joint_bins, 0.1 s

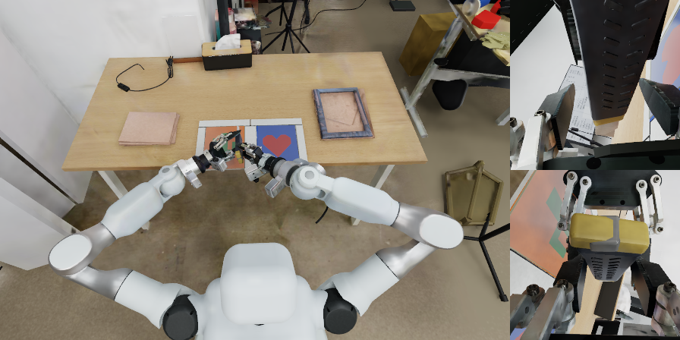R joints -107 -40 106 119 28 -19 -23, 505 43 100, 70 66 -29, 13 28 95, 38. L joints 116 29 -85 -107 -31 -24 -9, 556 36 96, 49 -86 15, -17 -27 -95, 56. Camera -101 4 886, 55 -1 -84, -4 -100 -2

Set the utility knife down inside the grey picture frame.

128 128 128 128 128 128 128 0 127 126 128 127 129 128 129 143
